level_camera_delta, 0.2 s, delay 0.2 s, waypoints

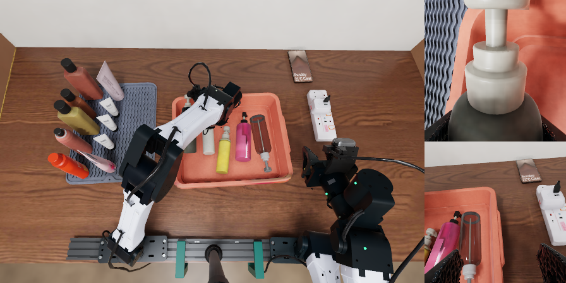R 276 559 191, -8 42 90, 100 6 6, 58. L -70 715 353, -53 79 32, 85 48 21, 52. Camera 802, 1 93 36, 100 -2 0

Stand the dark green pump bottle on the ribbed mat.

R501500501500500500501 L487388546513497480459
